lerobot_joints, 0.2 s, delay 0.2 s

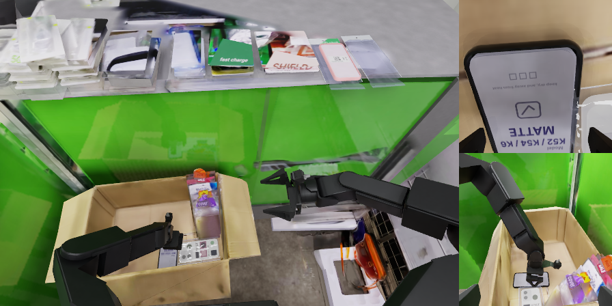R joints 73 129 -53 -103 -79 37 -18, 389 -93 479, 5 98 -21, 100 -6 -4, 89. L joints 56 -36 -107 77 104 35 -42, 379 251 38, -9 -1 -100, -7 -100 2, 79. Camera 92 50 1140, 56 -6 -83, -6 -100 3
{"right_j1.pos": 72.7, "right_j2.pos": 129.1, "right_j3.pos": -52.6, "right_j4.pos": -102.7, "right_j5.pos": -79.1, "right_j6.pos": 36.6, "right_j7.pos": -18.2, "right_grip.pos": 89, "left_j1.pos": 56.2, "left_j2.pos": -36.2, "left_j3.pos": -107.3, "left_j4.pos": 76.8, "left_j5.pos": 103.7, "left_j6.pos": 34.6, "left_j7.pos": -42.0, "left_grip.pos": 79}

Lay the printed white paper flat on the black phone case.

{"right_j1.pos": 71.6, "right_j2.pos": 129.7, "right_j3.pos": -53.4, "right_j4.pos": -102.3, "right_j5.pos": -78.9, "right_j6.pos": 36.6, "right_j7.pos": -18.1, "right_grip.pos": 91, "left_j1.pos": 55.6, "left_j2.pos": -39.6, "left_j3.pos": -105.9, "left_j4.pos": 83.6, "left_j5.pos": 104.4, "left_j6.pos": 39.5, "left_j7.pos": -37.7, "left_grip.pos": 80}
